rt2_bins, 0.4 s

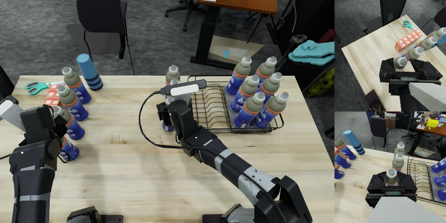R 416 -30 206, 87 21 -45, 24 -97 1, 38. L 275 408 233, 47 59 -66, 80 -59 5, 67. Camera -2 -5 848, 50 -2 -86, -1 -100 1

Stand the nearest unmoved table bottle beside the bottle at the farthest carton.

0 128 129 141 128 127 149 255 120 89 134 143 116 78 68
